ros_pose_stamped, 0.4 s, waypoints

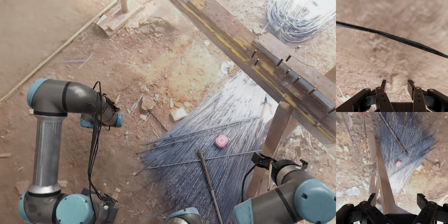R 378 -309 704, 46 4 -89, 0 100 4, 88. L 575 478 35, 33 -17 -93, 47 89 0, 50. Camera 108 -68 1488, 35 14 -92, 38 -93 0
right_pose: {position: {x: 0.3783, y: -0.3085, z: 0.7044}, orientation: {x: 0.004, y: 0.971, z: 0.021, w: 0.239}}
right_gripper: {position: 0.0876}
left_pose: {position: {x: 0.5750, y: 0.4782, z: 0.0349}, orientation: {x: 0.235, y: 0.954, z: -0.045, w: 0.182}}
left_gripper: {position: 0.0498}

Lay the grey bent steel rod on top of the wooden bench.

left_pose: {position: {x: 0.5745, y: 0.4781, z: 0.0160}, orientation: {x: 0.235, y: 0.954, z: -0.045, w: 0.182}}
left_gripper: {position: 0.0502}
